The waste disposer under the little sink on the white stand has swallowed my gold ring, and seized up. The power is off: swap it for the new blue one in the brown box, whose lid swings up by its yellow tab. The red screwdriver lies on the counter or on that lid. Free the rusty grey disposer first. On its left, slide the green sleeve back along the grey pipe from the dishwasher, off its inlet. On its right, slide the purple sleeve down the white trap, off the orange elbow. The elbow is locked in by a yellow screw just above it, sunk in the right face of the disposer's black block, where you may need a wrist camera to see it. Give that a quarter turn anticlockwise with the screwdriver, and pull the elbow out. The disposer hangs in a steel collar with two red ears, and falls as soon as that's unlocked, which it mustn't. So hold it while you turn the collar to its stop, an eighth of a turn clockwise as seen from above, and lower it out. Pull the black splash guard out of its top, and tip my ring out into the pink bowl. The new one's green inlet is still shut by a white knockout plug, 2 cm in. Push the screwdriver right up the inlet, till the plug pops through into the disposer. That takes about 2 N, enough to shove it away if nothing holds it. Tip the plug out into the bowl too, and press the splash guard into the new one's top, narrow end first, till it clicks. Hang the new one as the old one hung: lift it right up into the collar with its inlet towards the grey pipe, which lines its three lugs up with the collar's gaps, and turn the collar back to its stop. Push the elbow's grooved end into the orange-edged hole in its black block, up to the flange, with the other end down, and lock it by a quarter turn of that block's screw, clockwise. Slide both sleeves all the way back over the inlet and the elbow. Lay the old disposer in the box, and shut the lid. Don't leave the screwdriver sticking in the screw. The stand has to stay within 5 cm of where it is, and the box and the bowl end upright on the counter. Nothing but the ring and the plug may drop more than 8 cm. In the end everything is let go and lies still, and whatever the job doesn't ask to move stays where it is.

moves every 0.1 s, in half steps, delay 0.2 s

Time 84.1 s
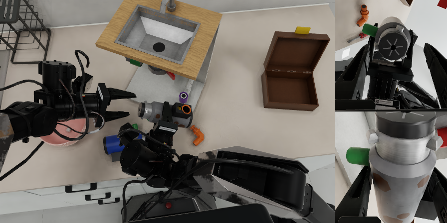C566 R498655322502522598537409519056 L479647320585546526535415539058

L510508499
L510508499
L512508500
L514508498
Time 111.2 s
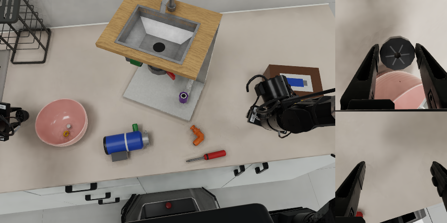C566 R564678321507594532593506463074 L390677326510582556514443581038

R371494481500524502500
R370494493504526511500
R370494501508526517500
R370496503507528521500
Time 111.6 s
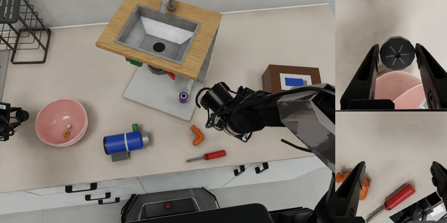C566 R540677317510595529582509443074 L390677326510582556514443581038

R370498503506530525500
R371500497504530529500
R372500489502530529500
R374500477500530528500
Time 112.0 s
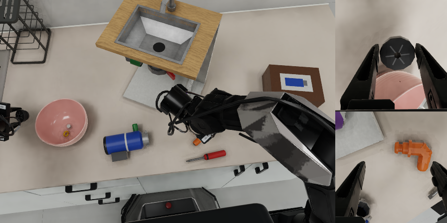C566 R515675318499595532562526426074 L390677326510582556514443581038

R373500469498530530500
R377502458496530530500
R380502452494530529500
R404504451493522523500
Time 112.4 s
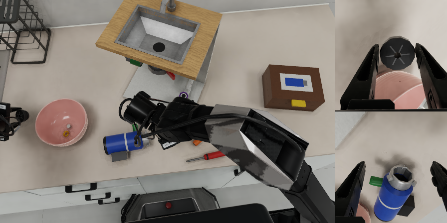C566 R490674313486593533533536413074 L390677326510582556514443581038

R426506457495516519500
R461506476497508510500
R485502492
R498502498
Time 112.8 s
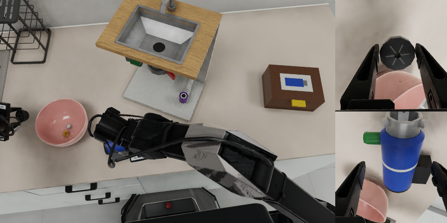C566 R475674306478592532516536408074 L390677326510582556514443581038

hold
hold
R497514506500500498500
R494528513501502496500
R493540517
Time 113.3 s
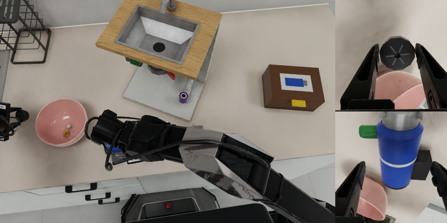C566 R474674306478592532517536408074 L390677326510582556514443581038

R494542515
R494534511
R493526509
R495514507
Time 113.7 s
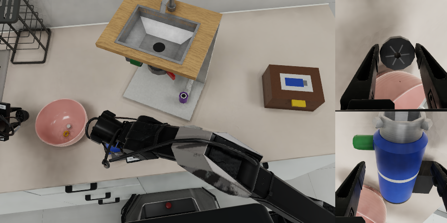C566 R473682308480593532517535408074 L390677326510582556514443581038

R497512508
R497512508
R497514506
R497516506
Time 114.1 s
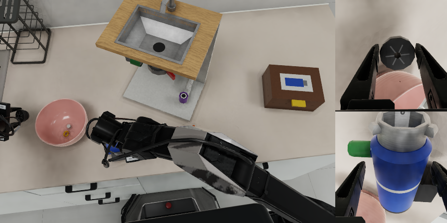C566 R472684309480593532517535408074 L390677326510582556514443581038

R497516506
R497512506
R497506504
hold
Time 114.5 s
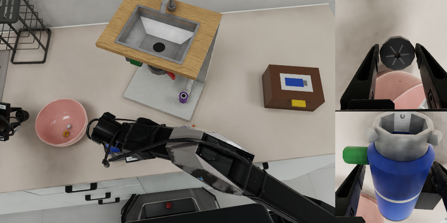C566 R472687309480593532517535408074 L390677326510582556514443581038

R500500502500500498471
R500500502500500498471
R500502502500500500484
R500502502500500500490
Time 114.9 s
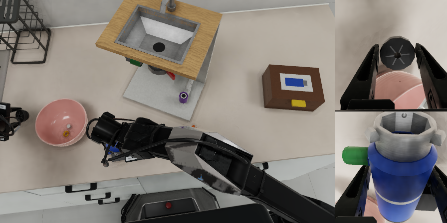C566 R472687310480593532517535408056 L390677326510582556514443581038

R500500502500500500490
R500500502500500500490
R502502500
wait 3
R502480502 L521478509498506502490
R502460502 L542458518495512503490
R514442502508486485490 L577430528498526502490
R520430501516470476490 L599418531498536500490
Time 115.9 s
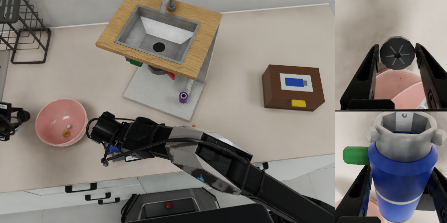C566 R473686310483594531518534408056 L393674327512584553517445582038

R526448502519462468490 L618428523501544496490
R535470499520458460490 L627440519505548493490
R536478499517456456490 L632462507506552487490
R538480500515456456490 L635474504507556481490
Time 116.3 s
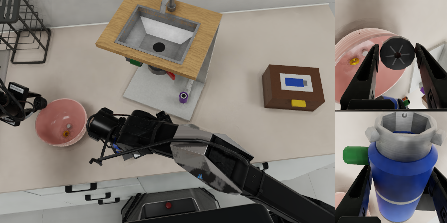C566 R480678311497592539550536421056 L415661331528584547538445575038

R536476501512456457490 L634486496508558475490
R538472500511456455490 L635492492510560471490
R534464501511456453490 L632494479511560469490
R532462501509456453490 L631488473513560468490
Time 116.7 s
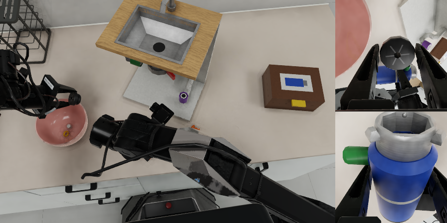C566 R490676312514586548582517446056 L442655330560572535554432550038

R526466502507458454490 L627482464513556466490
R526472502507458453490 L625480458513556464490
R519472505509458453490 L605494461508538475490
R516472502511458451490 L588512468502520486490
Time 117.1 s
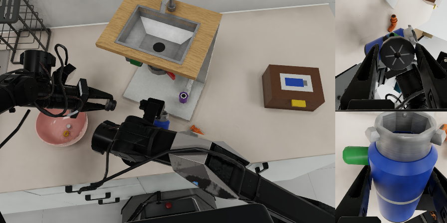C566 R496671314527576559596486475056 L468651323586550511548414519038

R508472503513458451490 L549512481501510494490
R504478503511458451490 L518506488
R497478504513460451490
R498478502515462452490
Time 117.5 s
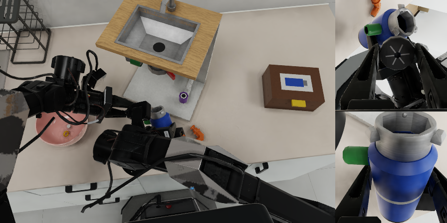C566 R499668316533560573587450503056 L479652319589545504545412513038

R494478499516464450490
R497476495516466448490
R495478493514474458490
R497482492513480468490
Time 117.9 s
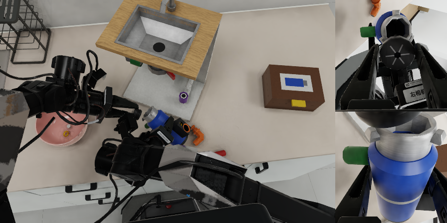C566 R499665317531540586558420516056 L479652319589545504545412513038

R495484495508488485490
R497488495
R494484497
R496484497
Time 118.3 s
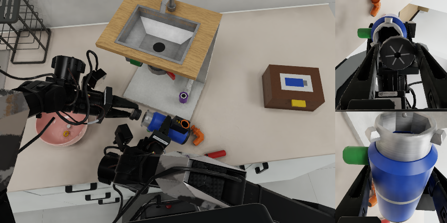C566 R499665317529532590543412517056 L479652319589545504545411513038

R496484497
R496488497
R496494497
hold
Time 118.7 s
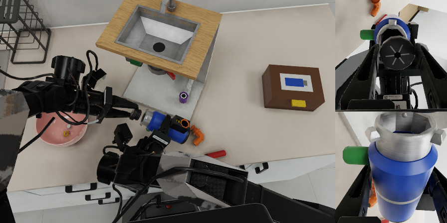C566 R499663316529531591545412516056 L479652319589545504545411513038

hold
hold
hold
L501504504498504498490
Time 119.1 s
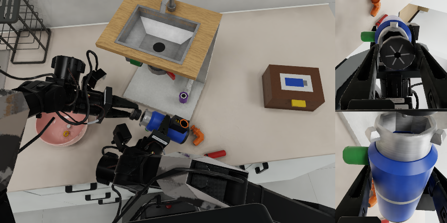C566 R499663316528531591545412516056 L479652319589545504545411513038

L501508508496508497490
L501510510498506500490
L503508508498506498490
L505508507497510495490
L503504508498506498490
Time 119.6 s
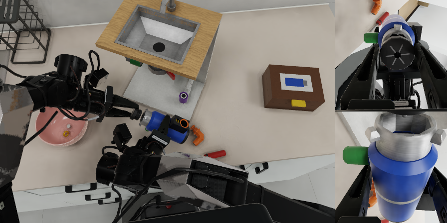C566 R499663316528531591545412516056 L479654320590544498544411513038

L499506506
hold
hold
hold
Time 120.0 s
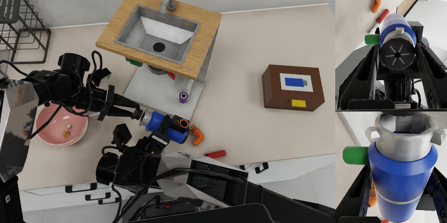C566 R499663316528531591545412516056 L479655321590543495543411513038

L502496498502498502490
L505494495504494503490
L505492493506492501490
L503494490506492501490
L501498492
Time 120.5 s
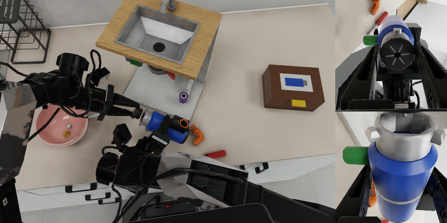C566 R499663316528531591545412516056 L479654321590543500542410513038

L503500494
L502502498
hold
hold
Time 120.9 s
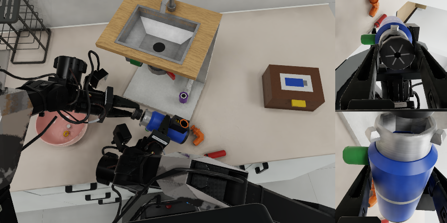C566 R499663316528531591545412516056 L479653320590543502542410512038

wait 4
L507502497
L511504496
L511504496
L511504496
L511504496
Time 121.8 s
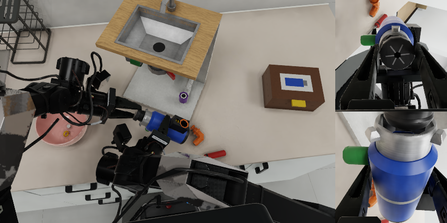C566 R499663316528531591545412516056 L481654319590543502543410513038

L511502496
L511502496
L513504496
L511502496
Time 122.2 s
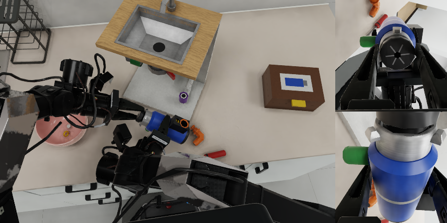C566 R499663316528531591544412516056 L483655319590543502543411513038

L513504496
L517506494
L517506492
R496498497 L500500500500500500490
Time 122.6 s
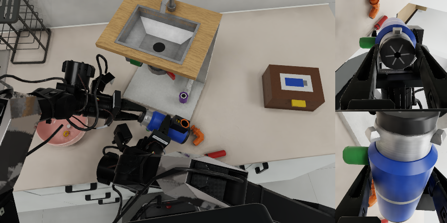C566 R499663316529531590544412516056 L484656319590544504543411513038

R494496497 L500500500
R494496497
R496496499
R496496499
